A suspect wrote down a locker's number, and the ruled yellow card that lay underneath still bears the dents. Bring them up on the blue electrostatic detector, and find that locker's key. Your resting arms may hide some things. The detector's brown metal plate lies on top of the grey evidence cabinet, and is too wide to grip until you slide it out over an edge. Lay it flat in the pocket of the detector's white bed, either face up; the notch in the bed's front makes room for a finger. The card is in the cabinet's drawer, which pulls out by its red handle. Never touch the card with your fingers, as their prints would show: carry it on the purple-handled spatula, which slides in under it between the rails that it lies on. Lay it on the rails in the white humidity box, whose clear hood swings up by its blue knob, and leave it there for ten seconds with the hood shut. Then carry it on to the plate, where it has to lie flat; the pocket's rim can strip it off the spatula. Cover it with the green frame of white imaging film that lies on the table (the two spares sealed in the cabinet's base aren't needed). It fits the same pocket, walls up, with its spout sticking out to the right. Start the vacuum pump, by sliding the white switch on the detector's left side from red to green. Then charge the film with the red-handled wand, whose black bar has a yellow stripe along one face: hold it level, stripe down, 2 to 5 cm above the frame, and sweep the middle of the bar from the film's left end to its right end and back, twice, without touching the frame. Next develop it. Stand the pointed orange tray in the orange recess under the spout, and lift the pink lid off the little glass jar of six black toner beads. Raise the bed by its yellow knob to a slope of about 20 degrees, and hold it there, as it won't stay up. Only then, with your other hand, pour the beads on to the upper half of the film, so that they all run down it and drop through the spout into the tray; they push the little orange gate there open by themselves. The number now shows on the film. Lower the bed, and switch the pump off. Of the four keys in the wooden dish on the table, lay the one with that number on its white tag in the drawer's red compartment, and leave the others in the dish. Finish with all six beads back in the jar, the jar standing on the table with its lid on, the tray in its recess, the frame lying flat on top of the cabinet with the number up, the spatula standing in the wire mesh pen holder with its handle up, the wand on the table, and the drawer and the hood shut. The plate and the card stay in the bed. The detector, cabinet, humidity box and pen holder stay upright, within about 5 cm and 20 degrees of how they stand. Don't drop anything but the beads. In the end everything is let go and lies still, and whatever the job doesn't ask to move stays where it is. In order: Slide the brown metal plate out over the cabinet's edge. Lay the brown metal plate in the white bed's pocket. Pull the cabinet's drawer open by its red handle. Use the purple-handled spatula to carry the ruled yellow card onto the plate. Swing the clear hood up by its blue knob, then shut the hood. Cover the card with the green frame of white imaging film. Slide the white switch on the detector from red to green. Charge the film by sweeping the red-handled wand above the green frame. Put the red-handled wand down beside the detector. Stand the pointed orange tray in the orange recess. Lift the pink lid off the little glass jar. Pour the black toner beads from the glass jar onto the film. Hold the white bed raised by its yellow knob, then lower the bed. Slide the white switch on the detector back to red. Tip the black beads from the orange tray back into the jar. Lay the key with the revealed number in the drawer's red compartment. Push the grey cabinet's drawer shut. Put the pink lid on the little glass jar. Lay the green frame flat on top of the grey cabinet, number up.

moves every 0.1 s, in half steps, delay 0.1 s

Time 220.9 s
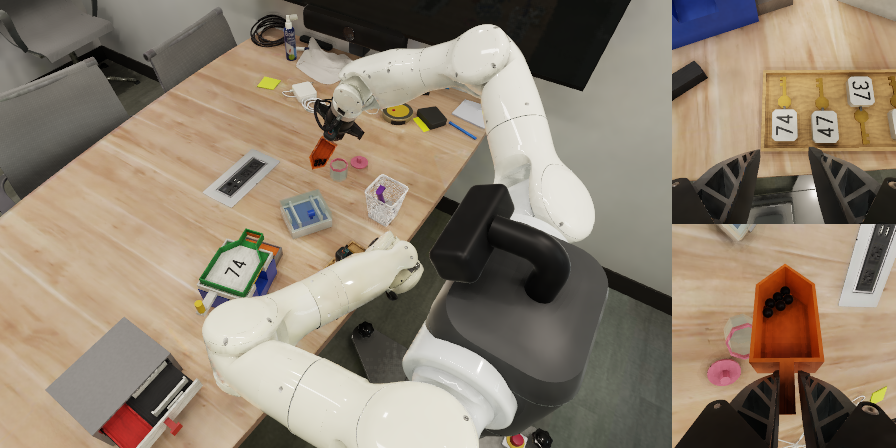C551 R498697487478590538413464535010e566601419 L504723372467590529565500576037e466646307

R512502543508486483491 Le498450522
R508502548509478479491 L492498501
R508500538507486485491 L496502499
R509502530505486484491 Le503456518
R508502535508478478491 Le504446524
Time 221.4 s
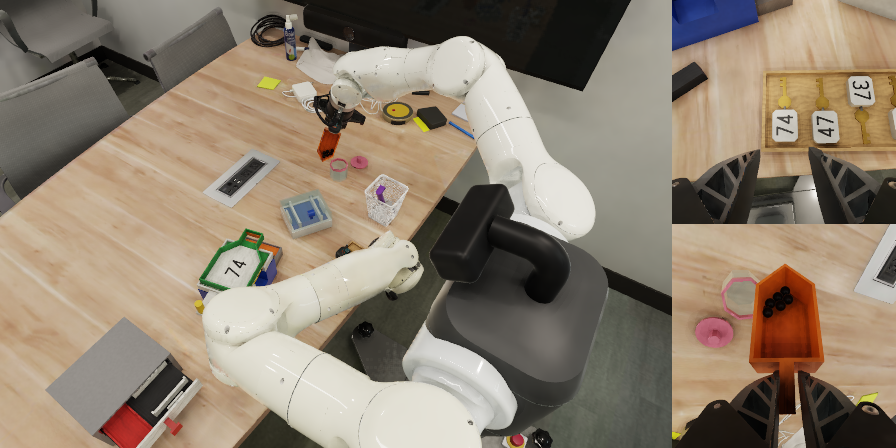C551 R499697497485590541405475519010e558606418 L504723372467590528566500576037e466642310

R507500526507486485491 L493496502
R505502522506488487491
R504500524505482484491
R504500524507484485491 Le508454519
R504500514505492491491 Le511450522
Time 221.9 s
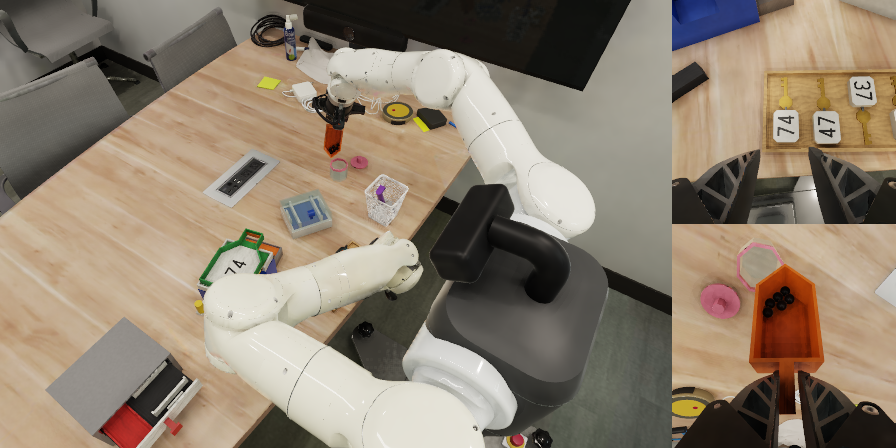C551 R500697503491589544401489502010e552610417 L504723372467590528565500576037e467636312

R502500510503492493491 L494498501
R503500513502490491491
R503500515502492491491
R501500514505492491491 Le509468515
R503500513505492491491 Le510464516
